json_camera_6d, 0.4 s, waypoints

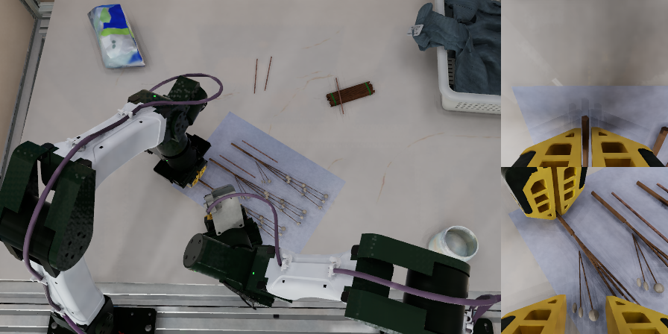R -52 91 856, -24 -49 84, 94 -32 9, 24. L -116 18 893, 16 44 88, 57 -77 28, 3. Camera 856, -4 -35 -93
{"right": {"position": [-0.052, 0.091, 0.856], "rotation": [-0.228, -0.813, -0.535, 0.943, -0.320, 0.086], "gripper": 0.024}, "left": {"position": [-0.116, 0.018, 0.893], "rotation": [-0.804, -0.460, 0.377, 0.572, -0.772, 0.279], "gripper": 0.003}}

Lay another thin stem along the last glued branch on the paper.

{"right": {"position": [-0.034, 0.083, 0.803], "rotation": [-0.287, -0.825, -0.487, 0.935, -0.352, 0.047], "gripper": 0.024}, "left": {"position": [-0.116, 0.018, 0.894], "rotation": [-0.804, -0.460, 0.376, 0.572, -0.772, 0.278], "gripper": 0.018}}
